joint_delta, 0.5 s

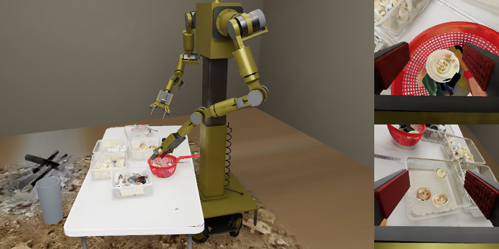R joints -100 62 -157 95 -47 -14 -149, 350 -82 210, 46 70 -55, 89 -32 34, 67. L joints -72 -72 126 -91 -5 24 23, 414 269 100, 52 -42 -75, -79 -56 -24, 64. Torso joints 402. Base. Camera 670 1882 884, -24 -91 -34, -97 26 0

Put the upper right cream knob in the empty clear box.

R500500500500500500500502 L475470504615481426530501 B500500500
